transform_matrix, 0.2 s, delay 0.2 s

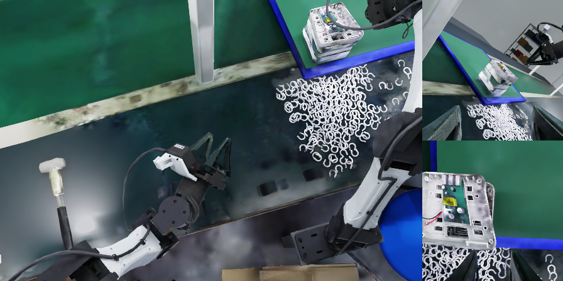R 447 -492 218, 44 1 -90, 5 -100 2, 26. L 263 -79 186, 74 -67 4, -53 -55 64, 56. Camera 56 -10 1047, 24 -7 -97, -27 -96 0
right matrix: 0.894 0.050 0.444 0.447 0.053 -0.999 0.007 -0.492 0.444 0.017 -0.896 0.218; gripper: 0.026
left matrix: 0.406 -0.534 0.742 0.263 0.497 -0.552 -0.670 -0.079 0.767 0.641 0.041 0.186; gripper: 0.056

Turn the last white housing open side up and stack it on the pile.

right matrix: 0.910 0.060 0.410 0.440 0.051 -0.998 0.032 -0.488 0.411 -0.009 -0.912 0.209
left matrix: 0.406 -0.534 0.742 0.263 0.498 -0.551 -0.670 -0.079 0.766 0.641 0.043 0.186
